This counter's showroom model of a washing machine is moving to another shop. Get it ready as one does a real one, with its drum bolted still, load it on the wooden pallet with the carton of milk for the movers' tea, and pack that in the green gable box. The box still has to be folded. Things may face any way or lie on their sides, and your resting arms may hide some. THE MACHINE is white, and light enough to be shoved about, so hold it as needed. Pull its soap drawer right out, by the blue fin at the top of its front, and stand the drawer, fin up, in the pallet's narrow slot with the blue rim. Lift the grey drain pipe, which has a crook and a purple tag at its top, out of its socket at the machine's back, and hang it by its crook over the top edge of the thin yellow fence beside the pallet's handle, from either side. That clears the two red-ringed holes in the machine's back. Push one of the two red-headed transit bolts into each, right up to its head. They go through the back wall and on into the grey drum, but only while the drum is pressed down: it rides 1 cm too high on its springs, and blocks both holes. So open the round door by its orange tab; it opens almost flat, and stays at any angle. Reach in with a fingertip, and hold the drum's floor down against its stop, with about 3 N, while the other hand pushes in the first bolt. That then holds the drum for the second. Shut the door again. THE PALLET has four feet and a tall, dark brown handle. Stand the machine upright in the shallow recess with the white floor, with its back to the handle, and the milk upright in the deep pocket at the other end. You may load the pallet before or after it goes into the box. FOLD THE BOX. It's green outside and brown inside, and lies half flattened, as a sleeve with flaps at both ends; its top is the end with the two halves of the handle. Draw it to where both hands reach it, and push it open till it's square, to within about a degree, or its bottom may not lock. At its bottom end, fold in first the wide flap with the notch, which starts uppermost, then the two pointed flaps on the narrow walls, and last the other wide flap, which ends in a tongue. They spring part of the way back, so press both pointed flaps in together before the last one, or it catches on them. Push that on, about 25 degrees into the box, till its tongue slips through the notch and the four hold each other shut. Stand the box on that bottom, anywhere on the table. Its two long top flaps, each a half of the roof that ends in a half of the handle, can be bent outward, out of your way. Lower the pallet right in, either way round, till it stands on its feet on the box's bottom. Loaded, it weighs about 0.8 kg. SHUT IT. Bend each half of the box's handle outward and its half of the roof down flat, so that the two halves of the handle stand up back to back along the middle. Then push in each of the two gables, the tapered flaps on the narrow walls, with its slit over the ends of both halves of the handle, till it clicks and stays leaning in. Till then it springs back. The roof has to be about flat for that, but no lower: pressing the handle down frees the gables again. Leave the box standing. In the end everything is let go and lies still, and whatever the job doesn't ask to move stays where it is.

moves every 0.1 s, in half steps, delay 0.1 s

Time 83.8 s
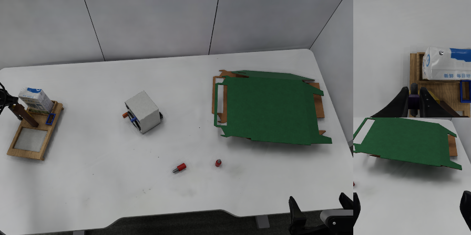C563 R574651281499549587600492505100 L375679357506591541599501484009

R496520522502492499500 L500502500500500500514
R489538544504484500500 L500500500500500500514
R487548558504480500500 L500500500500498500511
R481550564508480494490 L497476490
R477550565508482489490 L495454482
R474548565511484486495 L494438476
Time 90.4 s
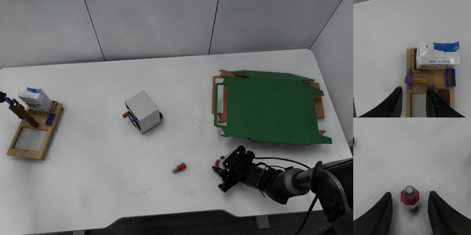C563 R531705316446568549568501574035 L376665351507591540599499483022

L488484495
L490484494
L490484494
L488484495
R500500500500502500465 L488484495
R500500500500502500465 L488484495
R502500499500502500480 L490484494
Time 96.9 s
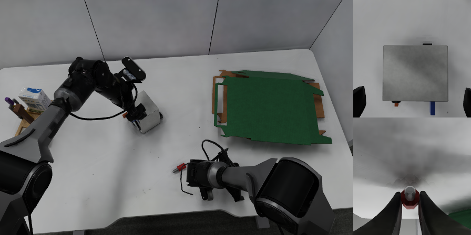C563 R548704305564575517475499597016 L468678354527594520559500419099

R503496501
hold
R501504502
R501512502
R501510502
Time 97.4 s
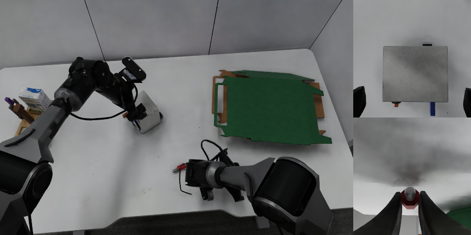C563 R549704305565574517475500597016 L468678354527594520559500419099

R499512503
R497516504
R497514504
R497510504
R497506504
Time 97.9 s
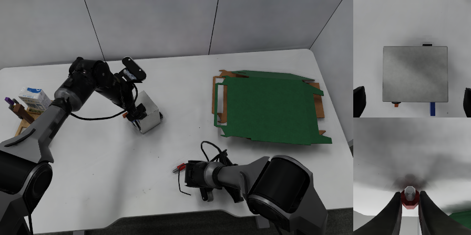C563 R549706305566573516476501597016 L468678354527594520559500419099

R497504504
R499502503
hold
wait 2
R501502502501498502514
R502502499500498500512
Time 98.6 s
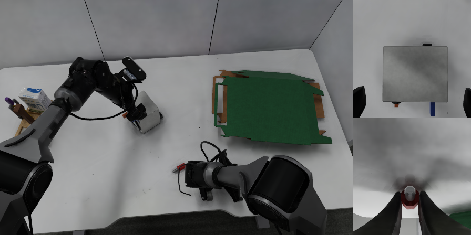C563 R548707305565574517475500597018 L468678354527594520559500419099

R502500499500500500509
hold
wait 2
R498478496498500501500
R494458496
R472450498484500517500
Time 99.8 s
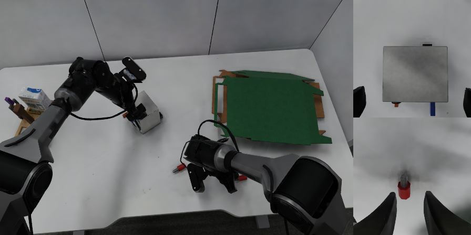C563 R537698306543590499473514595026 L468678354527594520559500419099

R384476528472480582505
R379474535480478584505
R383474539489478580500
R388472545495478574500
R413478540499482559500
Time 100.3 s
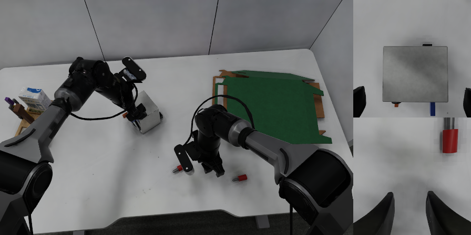C563 R517694312493598482454513588031 L468678354527594520559500419099

R432484534503486546500
R460488523503492528500
R477492516504496516500
R486494512502498508500
R490494512503500505500
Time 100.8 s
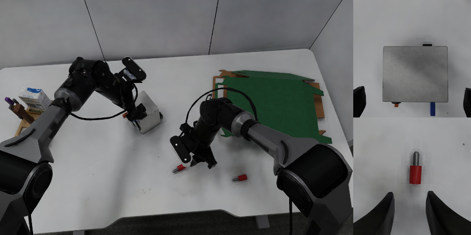C563 R508693315473594480445502584031 L468678354527594520559500419099

R492494511503500505500
R491494509
R491494509
R491494509
R491494509
R491494509
R493494508
R496496506
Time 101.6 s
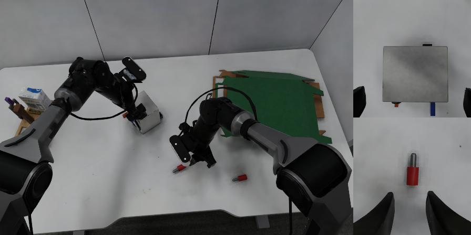C563 R507692316472594480445501584031 L468678354527594520559500419099

R497498504
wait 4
R494522496500506500500
R488540490500508500500
R489542488500510500500
R490542485499508498500
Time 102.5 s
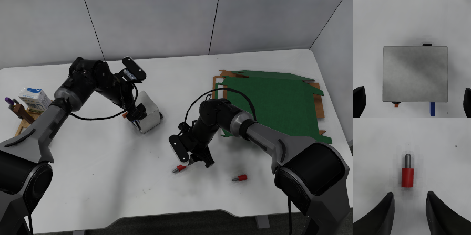C563 R506695317470594482447499585031 L468678354527594520559500419099

R491538482497506499500
R493534481
R495528485
R495524487
R495522487
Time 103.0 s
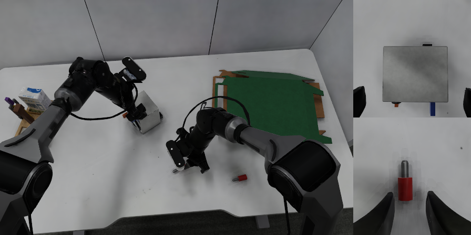C563 R504702316469594484451498587031 L468678354527594520559500419099

R497522486
R497522486
R497522486
R500518487
R502512486
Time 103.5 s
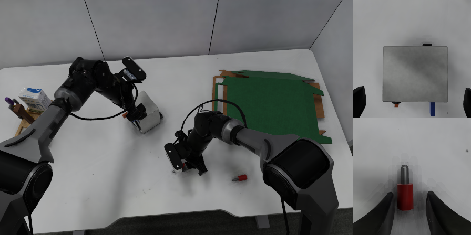C563 R503705315469594483451499587031 L468678354527594520559500419099

R503508487
R503506487
R503506487
R503506487
R503506487
R504506489
R504506489
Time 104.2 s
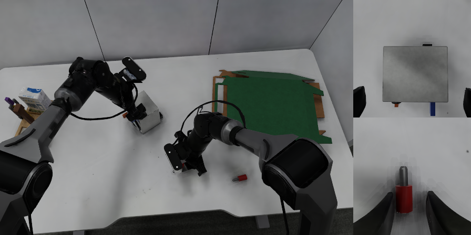C563 R502705315469594484451498587031 L468678354527594520559500419099

R502504490
R503504492
R503504492
R503504492
R503504492
R503504492
R503502492
R502502495
R502502495
R500502496
R502502495
R502502495
R501502497
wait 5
R501500497500500500469
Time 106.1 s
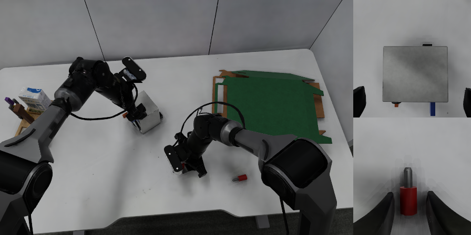C563 R503706314469594483451499587031 L468678354527594520559500419099

R501500497500500500469
R501500497500500500484
R501500497500500500485
R501500497500500500485
R501500497499500498485
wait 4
R502486499
R502470499
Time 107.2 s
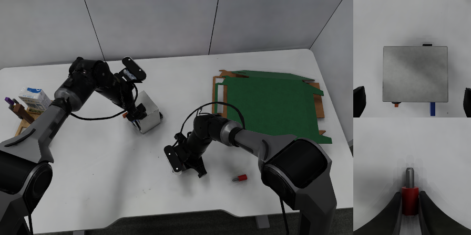C563 R502706314469594483451500587015 L468678354527594520559500419099

R525460501499502498490
R546448506500506500490
R582452508500512500490
R615464506497516499490
R632472504499518498490
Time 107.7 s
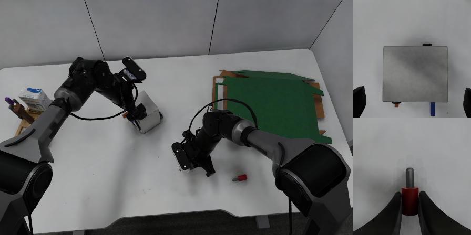C563 R513699313470594483456502590015 L468678354527594520559500419099

R635474501500516500490
R624474497503516501490
R616476495504516503490
R591480494504512503490
R569484494503508501490
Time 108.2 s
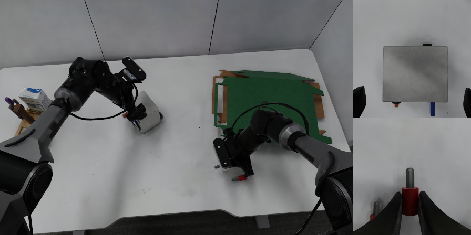C563 R538695313467594488468501595015 L468678354527594520559500419099

R538488496
R519490497
R508492498
R506494499
R506494499
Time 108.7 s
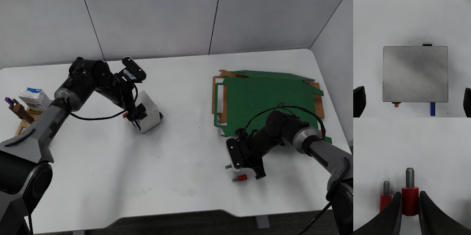C563 R542694312467594489470500595016 L468678354527594520559500419099

R506494499
R506494499
R506494499
R504496500
R503498501
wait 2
L507522505
L514540511
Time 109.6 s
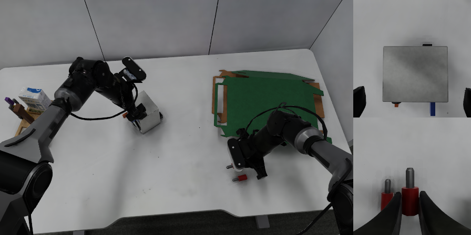C563 R542693312467594489470500595016 L468678354527594520559501419099

L514542511
L513542507
L511538504
L510534502
L509528500
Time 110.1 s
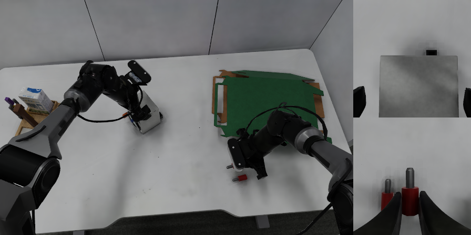C563 R542693312467594489470500595016 L471686357527594521559502419099

L508526498
L505524497
L505524497
L505524497
L507524496
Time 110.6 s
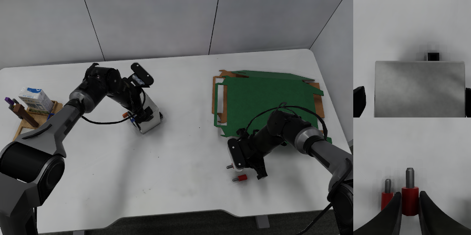C563 R542693312467594489470500595016 L472689358527594522559502419099

L506520495
L504514494
L504510494
L501508493
L503508492
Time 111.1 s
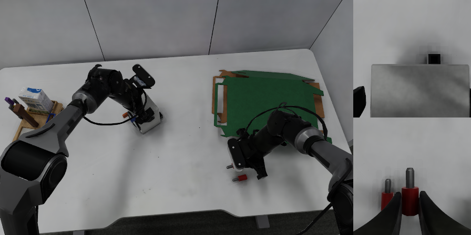C563 R542693312467594489470500595016 L472691358527594521559502419099

L501508493
L501508493
L501508493
L501508493
L501506493
L501506493
L500504496
L501502497
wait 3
L501502497500498500460
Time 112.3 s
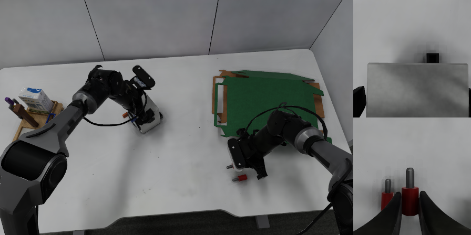C563 R542693312467594489470500595016 L472692357527594521559501419099

L501502497500498500460
L499502498500498500460
L499502498500500500460
L499502498500500500460
L499502498500500500460
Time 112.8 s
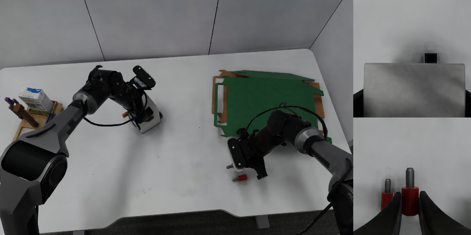C563 R542693312467594489470500595016 L473692357527594521559501419084

hold
hold
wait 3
L500482500
L500462500
L500464500
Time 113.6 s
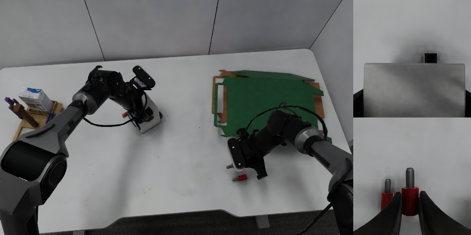C563 R542693312467594489470500595016 L472692357527594521559501419084

L500466504
L502468508
L502468513508498498490
L502468513508498498490
L504468512508498498490
L502468513506500499490
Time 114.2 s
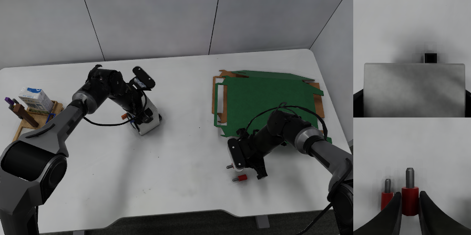C563 R542693312467594489470500595016 L472692356526595518559499419084

L502468513508500498490
L502468513508500498490
L502468513508500498490
L502468513508500498490
L502468513508500498490
L502470513506500499490
L502468513508500498490
L502470513505500497490
L504472512505500497490
L504470512507500496490
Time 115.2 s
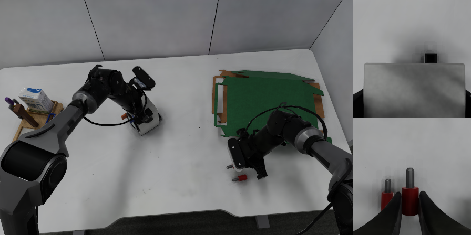C563 R542693312467594489470500595016 L472691356526595518559499419084

L504472512507498496490
L504472512508500498490
L503474510505500497490
L504472512507498496490
L504472512507500496490
L502472513505500497490
L502474513507500496490
L504472512507498496490
L504472512507498496490
L504472512507498496490
L504474512507498496490
L504474512507500496490
L504474512507500496490
L504472512507498496490
L502474513507498496490
L504474512507498496490
L504472512507500496490
L504472512507500496490
L503474510508500498490
L503474510505498497490
L502474513505498497490
L504472512507498496490
L504472512507500496490
L502472513508500498490
L502472513508500498490
L504472512507498496490
L504472512507500496490
L504472512507500496490
L504472512508500498490
L504472512507498496490
L504474512507498496490
L504474512508500498490
L504472512507500496490
L504472512507500496490
L502474513508500498490
L504474512507498496490
L504472512507498496490
L504472512507500496490
L504472512507500496490
L502472513508500498490
L504472512507498496490
L504472512507498496490
L504472512507500496490
L504472512507500496490
L504474512508500498490
L504474512508498498490
L504474512507498496490
L504474512507500496490
L504474512508500498490
L504474512508500498490
L504474512507498496490
L504474512507500496490
L504474512507500496490
L504474512508500498490
L504474512507498496490
L504474512507498496490
L504474512508500498490
L504474512507500496490
L504474512507500496490
L504474512508500498490
L504474512507498496490
L505456509505500497490
L505440506508500498490
L528442472506502499490
L551450438506504499490
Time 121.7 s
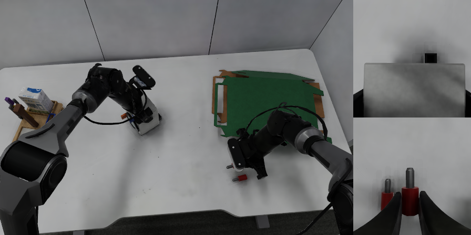C563 R542693312467594489470500595016 L472690355525595517559499419084

L571464406504506498490
L582476391504506498490
L578480389507506496490
L574480390509506495490
L568478400510508493490
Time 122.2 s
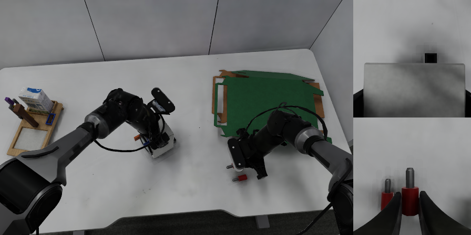C563 R542693312467594489470500595016 L487688330524596514554498416084

L561478408512508492490
L549478433512506492490
L537478454510502493490
L523474484510500493490
L514474502508500494490
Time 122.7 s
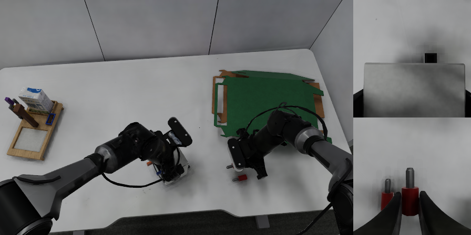C563 R542693312467594489470500595016 L495689314526596514550499413084

L510472511508500494490
L508472512508500494490
L509474513508500494490
L507474514508500494490
L508474512508500494490
L508474512508500494490
L506474512508500494490
L506474512508500494490
L508472512508500494490
L508472512508500494490
L508474512508500494490
L508474512508500494490
L509486513506500495490
L509494513506500495490
L509500513508500494490
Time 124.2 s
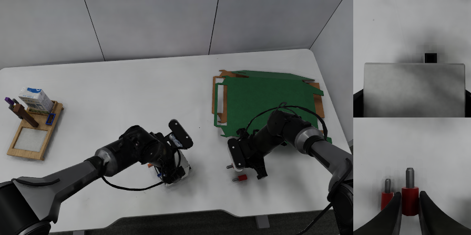C563 R542693312467594489470500595016 L496689313527595515550500413084

L508502512506498495490
L508504512504500495490
L508504512504500495490
L508500512504500495490
L507500510504500495490
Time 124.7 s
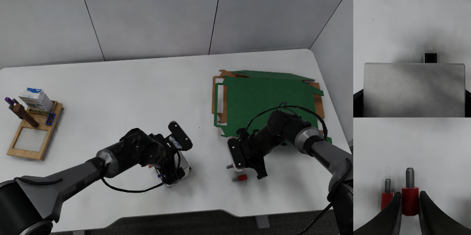C563 R542693312467594489470500595016 L496692313527595516550501413084

L507506510
L505504509
L504504507
L504504507
L501504506
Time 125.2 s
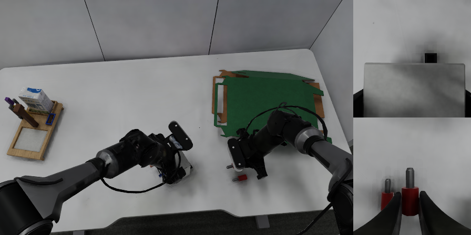C563 R542693312467594489470500595016 L497692314529594518550501413084

L501504506
L501504506
L501504506
L501504506
L501504506
L501502506
L503502505
L502502504
L502502504
L502502504
L502502504
L502502504
L502502504
L502502504
L502502504
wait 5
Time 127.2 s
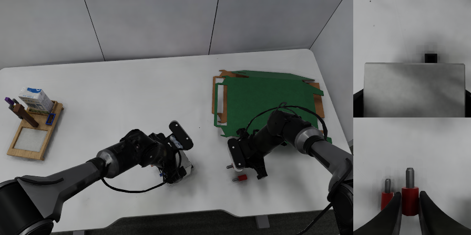C563 R542693312467594489470500595016 L497692314530594518550501413084

hold
L499502498498500501516
L499502498498500501516
L499500498498500501513
L495492496
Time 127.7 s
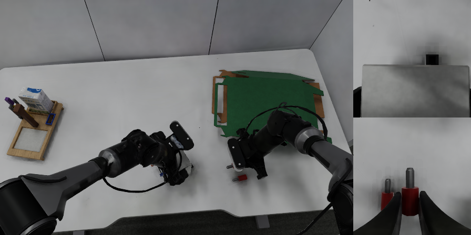C563 R542693312467594489470500595016 L498694315529594518550501413098

L495488496
L497488495
L490470489
L483454484
L471428479
L461408477
L435420479502500499468
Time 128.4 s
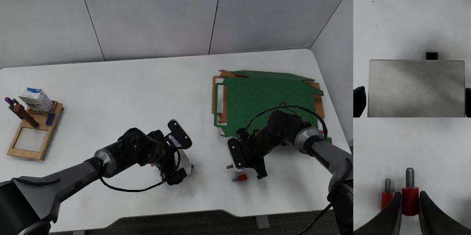C563 R542693312467594489470500595016 L496689314530594518550501414098

L412438482504500498468
L408488482500500504460
L415532478491500509461
L440544479488500508473
L461536480490502507490
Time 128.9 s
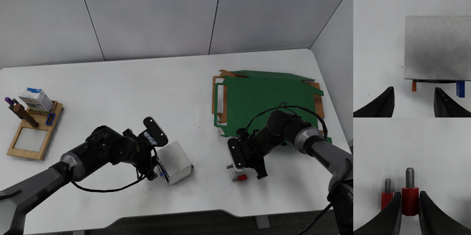C563 R542693312467594489470500595016 L481685314528594519551503414035

L480518483493502504500
L488506486495500503500
L492500484
L495498485
L495498485
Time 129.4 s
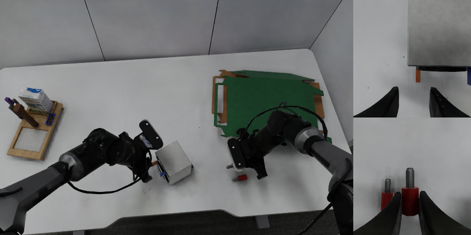C563 R542693312467594489470500595016 L478688313526595518550503413029

L492498484
L492498484
L492498484
L494498483
L494498483
L495496487
L494496488
L494496488
L496494488
L496494488
L496494488
L495494489
L496494488
L496494488
L497494490
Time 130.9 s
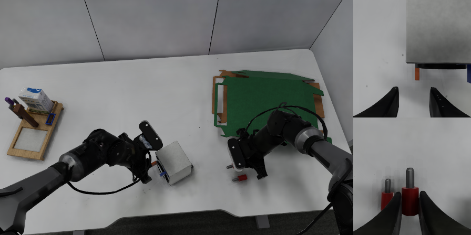C563 R542693312467594489470500595016 L478689313526595517550502413029

L495494491
L495494491
L495494491
L497494490
L497494490
L498494492
L498494492
L497494495
L497494495
L499494494
L506516499
L511534504
L512538505
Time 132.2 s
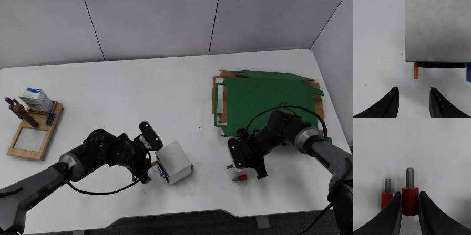C563 R542693312467594489470500595016 L478690313525595517550502414029

L512542505
L513536503
L513532503
L511524499
L510520497
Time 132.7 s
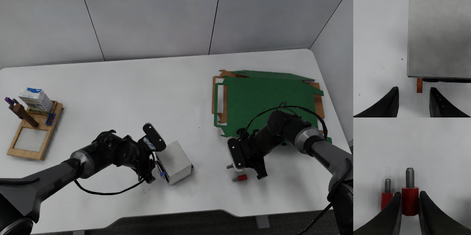C563 R542693312467594489470500595016 L479697315525595517552501414029

L509518495
L509520495
L507520496
L508522498
L507518496
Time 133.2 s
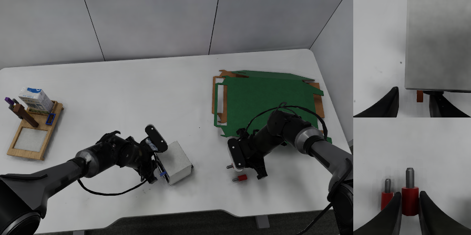C563 R542693312467594489470500595016 L480701315525595517552501414029

L506512495
L506506495
L505504493
L504504494
L504504494
L504504494
L504504494
L504504494
L504504494
L503502496
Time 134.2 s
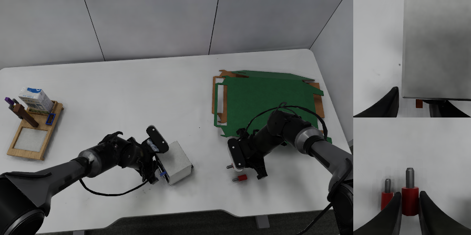C563 R542693312467594489470500595016 L481702315525595517551501414029

hold
hold
hold
L501500497499502498471
L501500497499502498471
L500500500500502500486
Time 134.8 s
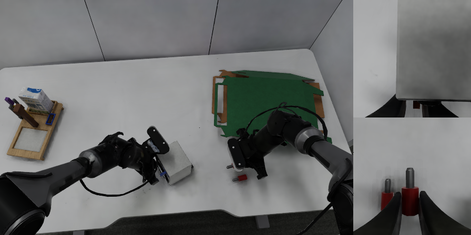C563 R542693312467594489470500595016 L481702314526595516550501414010

L498500501500500500495
L498500501500498500495
L498500501500498500495
L494500496500486500495
L487500491498476501495
L482502482498460501495
